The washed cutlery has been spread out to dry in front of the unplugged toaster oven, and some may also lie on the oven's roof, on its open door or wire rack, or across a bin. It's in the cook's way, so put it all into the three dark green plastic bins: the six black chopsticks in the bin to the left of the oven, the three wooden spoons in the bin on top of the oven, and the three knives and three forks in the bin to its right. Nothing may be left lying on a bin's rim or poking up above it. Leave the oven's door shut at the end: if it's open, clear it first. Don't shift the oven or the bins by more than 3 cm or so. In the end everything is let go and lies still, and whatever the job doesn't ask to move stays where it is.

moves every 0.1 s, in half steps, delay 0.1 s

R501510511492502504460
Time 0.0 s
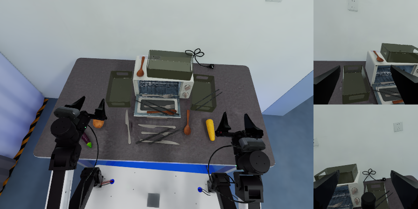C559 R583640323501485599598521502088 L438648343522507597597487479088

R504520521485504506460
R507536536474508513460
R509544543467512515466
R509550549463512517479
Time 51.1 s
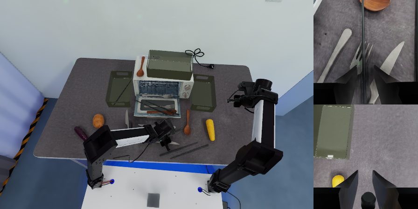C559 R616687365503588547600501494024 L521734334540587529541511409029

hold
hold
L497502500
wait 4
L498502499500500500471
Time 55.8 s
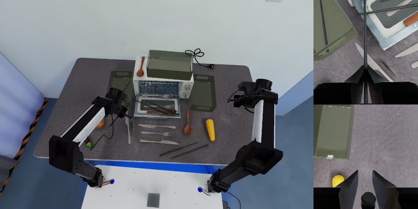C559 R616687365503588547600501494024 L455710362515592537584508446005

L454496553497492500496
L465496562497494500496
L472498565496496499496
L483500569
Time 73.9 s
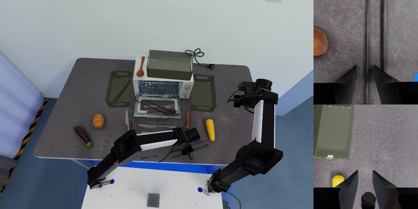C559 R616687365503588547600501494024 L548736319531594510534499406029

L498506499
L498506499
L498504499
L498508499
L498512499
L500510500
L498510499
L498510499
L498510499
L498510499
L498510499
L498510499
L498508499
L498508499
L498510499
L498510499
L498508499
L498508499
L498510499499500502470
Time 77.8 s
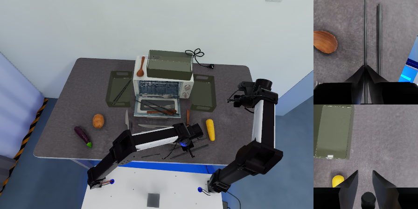C559 R616687365503588547600501494024 L547726319529595509533499406005

L503490500
L503492500
L500494500
L500494500
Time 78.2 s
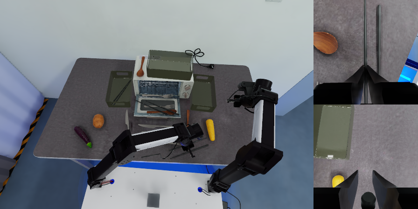C559 R616687365503588547600501494024 L548725319530595510533499406005

L500494500
L500494500
L500494500
L500494500
L500494500
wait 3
L489488507501498498496
L480480512501496498496
L461474522501490498496
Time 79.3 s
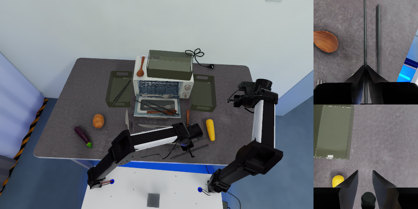C559 R616687365503588547600501494024 L547724319530595510533499406005

L445474530500486500496
L434478534502484501496
L432482532503484500496
L432486532503482500496
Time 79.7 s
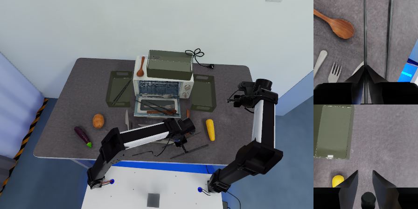C559 R616687365503588547600501494024 L534718324529595512541499409005

L437486533504482498496
L435486535504482498496
L435486535503482500496
L434486534503482500496
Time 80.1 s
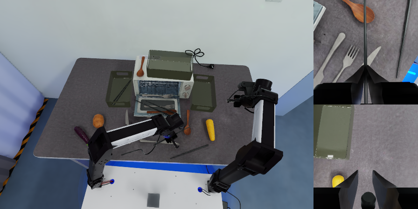C559 R616687365503588547600501494024 L522716329528595516550500413005

L431488534503482500496
L432490532503482500496
L432490532503482500496
L432490532506484499496
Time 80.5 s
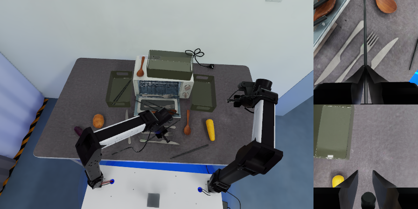C559 R616687365503588547600501494024 L510714333527595519558500419005

L432490532506484499496
L432490532504484501496
L431490534504484501496
L429492533503484500496
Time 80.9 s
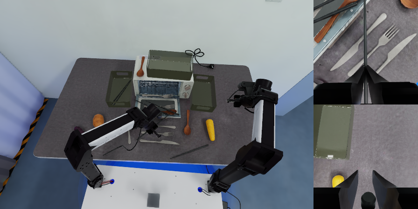C559 R616687365503588547600501494024 L497712339525594523566501425005

L429492533502484501496
L431492531502484501496
L432494530502484501496
L430494528502484501496
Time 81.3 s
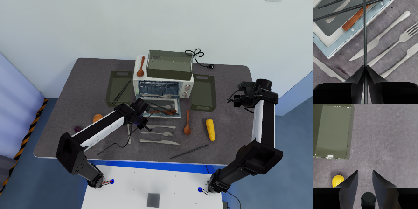C559 R616687365503588547600501494024 L482711346521594528575502434005

L432494530503484500496
L432494530502486501496
L433492531502486501496
L435492532500486500496
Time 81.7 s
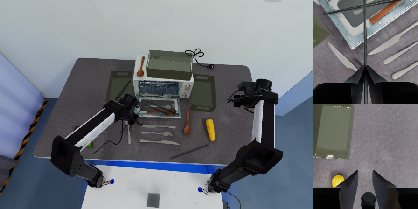C559 R616687365503588547600501494024 L470710351518594530581503442005

L435492532501486498496
L437492536501486498496
L439492540503486500496
L444492547502486501496
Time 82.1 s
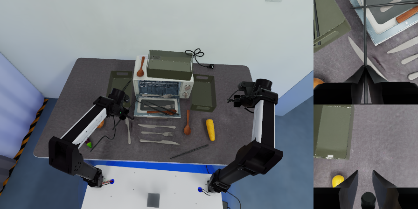C559 R616687365503588547600501494024 L456708358515593533587503451005

L448494551500488500496
L458496558500492500496
L464498563497494500496
L474500567
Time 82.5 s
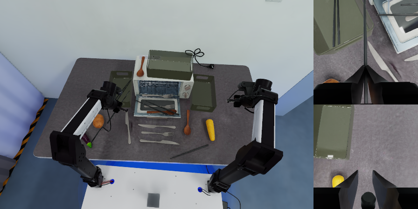C559 R616687365503588547600501494024 L448708368512593534590504457005

L481500567497498500496
L487502570
L490502572496500502496
L494506570
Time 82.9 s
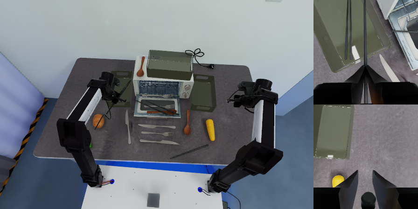C559 R616687365503588547600501494024 L445707383511594533591504459005

L496508569493500502496
L497514567493502502496
L497518567493502502496
L498526566493502502496
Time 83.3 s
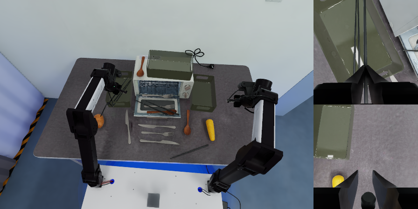C559 R616687365503588547600501494024 L445708396510594532591504458005

L499532561493502502496
L499548551493502502496
L500560541493500499496
L500566526
